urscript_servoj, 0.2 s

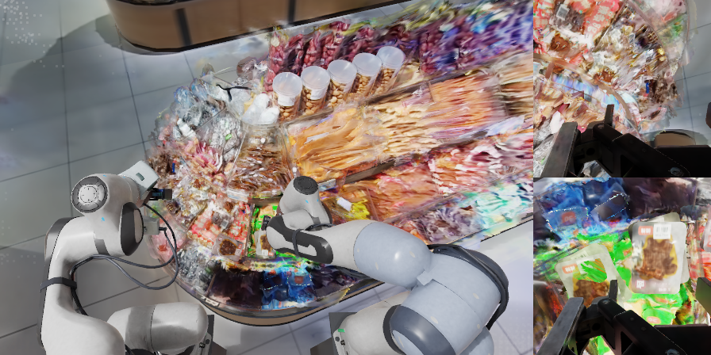R joints 19 -15 20 -154 22 144 28, 319 -26 1057, -1 18 -98, 12 98 18, 75. L joints 4 -62 6 -158 2 126 8, 353 361 1298, 49 1 -87, 0 100 1, 88. Camera -111 35 2120, 53 -2 -85, -2 -100 1
servoj([0.3376, -0.2633, 0.3468, -2.6888, 0.3892, 2.5144, 0.4880]) # right
rq_move(36) # right
servoj([0.0706, -1.0795, 0.1107, -2.7617, 0.0389, 2.1971, 0.1325]) # left
rq_move(0) # left

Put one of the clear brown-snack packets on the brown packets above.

servoj([0.3524, -0.1155, 0.3656, -2.6391, 0.4303, 2.5979, 0.5014]) # right
rq_move(35) # right
